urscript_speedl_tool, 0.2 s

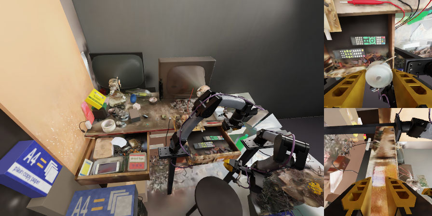R 444 810 409, -85 15 50, -14 -99 7, 24. L 470 629 560, 3 99 14, 100 -4 7, 47. Camera 729, 0 62 79, 100 0 0

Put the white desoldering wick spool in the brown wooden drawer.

speedl(in_tool([0.000, 0.000, 0.000, 0.00, 0.00, 0.00]), a=5) # right
rq_move(191) # right
speedl(in_tool([-0.027, 0.010, 0.124, -0.01, 0.00, -0.02]), a=5) # left
rq_move(168) # left
